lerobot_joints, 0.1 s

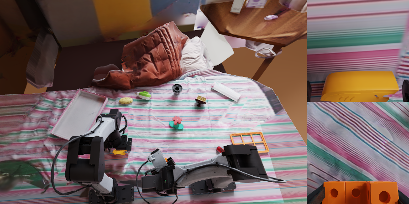R joints 89 82 42 -48 33 60, 96 -16 62, 55 2 -83, 40 -88 25, 60. L joints -9 93 49 -57 2 -3, 198 193 25, -21 -1 -98, -9 -100 3, 97. Camera -95 31 943, 52 -4 -85, -11 -99 -2
{"right_j1.pos": 89.0, "right_j2.pos": 81.7, "right_j3.pos": 41.8, "right_j4.pos": -48.2, "right_j5.pos": 33.3, "right_j6.pos": 60.0, "right_grip.pos": 61, "left_j1.pos": -8.7, "left_j2.pos": 93.5, "left_j3.pos": 48.8, "left_j4.pos": -57.5, "left_j5.pos": 2.5, "left_j6.pos": -2.6, "left_grip.pos": 98}

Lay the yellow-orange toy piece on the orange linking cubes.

{"right_j1.pos": 82.7, "right_j2.pos": 79.1, "right_j3.pos": 45.9, "right_j4.pos": -51.8, "right_j5.pos": 29.0, "right_j6.pos": 39.0, "right_grip.pos": 55, "left_j1.pos": -8.4, "left_j2.pos": 95.0, "left_j3.pos": 48.7, "left_j4.pos": -57.2, "left_j5.pos": 2.7, "left_j6.pos": -2.7, "left_grip.pos": 99}
